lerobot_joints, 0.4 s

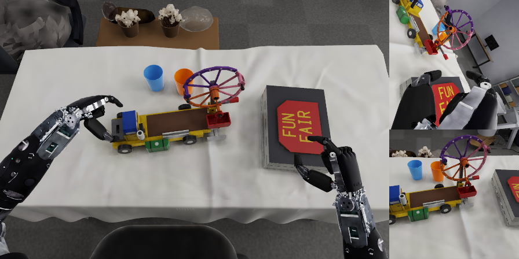R joints 10 -35 -11 -124 14 -5 3, 322 -283 201, 77 60 -22, 51 -38 77, 44, tips 28 8 146, 17 74 142, 2 26 75, -14 30 76, -32 34 79. L joints -49 57 -35 -91 -5 32 -39, 431 183 135, 6 -54 -84, 100 0 8, 85, tips -16 -5 142, -7 101 136, 6 33 70, 22 35 69, 39 39 69. Camera 112 -23 772, 42 0 -91, -1 -100 0
{"right_j1.pos": 9.6, "right_j2.pos": -35.1, "right_j3.pos": -11.3, "right_j4.pos": -124.2, "right_j5.pos": 13.6, "right_j6.pos": -5.4, "right_j7.pos": 3.0, "right_grip.pos": 45, "right_thumb_x.pos": 28.2, "right_thumb_y.pos": 7.6, "right_thumb_z.pos": 145.5, "right_index_x.pos": 16.9, "right_index_y.pos": 73.5, "right_index_z.pos": 142.4, "right_middle_x.pos": 1.8, "right_middle_y.pos": 26.4, "right_middle_z.pos": 74.7, "right_ring_x.pos": -14.4, "right_ring_y.pos": 29.6, "right_ring_z.pos": 76.1, "right_little_x.pos": -31.7, "right_little_y.pos": 33.7, "right_little_z.pos": 78.9, "left_j1.pos": -48.7, "left_j2.pos": 57.1, "left_j3.pos": -34.6, "left_j4.pos": -90.6, "left_j5.pos": -4.7, "left_j6.pos": 32.4, "left_j7.pos": -39.1, "left_grip.pos": 81, "left_thumb_x.pos": -16.2, "left_thumb_y.pos": -5.3, "left_thumb_z.pos": 141.9, "left_index_x.pos": -7.4, "left_index_y.pos": 100.6, "left_index_z.pos": 135.9, "left_middle_x.pos": 5.7, "left_middle_y.pos": 33.1, "left_middle_z.pos": 69.6, "left_ring_x.pos": 22.1, "left_ring_y.pos": 34.6, "left_ring_z.pos": 68.6, "left_little_x.pos": 38.7, "left_little_y.pos": 38.7, "left_little_z.pos": 69.4}

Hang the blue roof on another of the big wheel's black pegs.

{"right_j1.pos": 9.6, "right_j2.pos": -35.1, "right_j3.pos": -11.3, "right_j4.pos": -124.2, "right_j5.pos": 13.6, "right_j6.pos": -5.4, "right_j7.pos": 3.0, "right_grip.pos": 51, "right_thumb_x.pos": 28.1, "right_thumb_y.pos": 7.9, "right_thumb_z.pos": 145.5, "right_index_x.pos": 16.8, "right_index_y.pos": 72.8, "right_index_z.pos": 142.3, "right_middle_x.pos": 1.8, "right_middle_y.pos": 26.4, "right_middle_z.pos": 74.7, "right_ring_x.pos": -14.4, "right_ring_y.pos": 29.6, "right_ring_z.pos": 76.1, "right_little_x.pos": -31.7, "right_little_y.pos": 33.7, "right_little_z.pos": 78.9, "left_j1.pos": -48.1, "left_j2.pos": 56.4, "left_j3.pos": -35.6, "left_j4.pos": -87.4, "left_j5.pos": 1.4, "left_j6.pos": 32.5, "left_j7.pos": -34.4, "left_grip.pos": 87, "left_thumb_x.pos": -16.2, "left_thumb_y.pos": -4.7, "left_thumb_z.pos": 142.0, "left_index_x.pos": -7.3, "left_index_y.pos": 100.2, "left_index_z.pos": 136.0, "left_middle_x.pos": 5.7, "left_middle_y.pos": 33.1, "left_middle_z.pos": 69.6, "left_ring_x.pos": 22.1, "left_ring_y.pos": 34.6, "left_ring_z.pos": 68.6, "left_little_x.pos": 38.7, "left_little_y.pos": 38.7, "left_little_z.pos": 69.4}
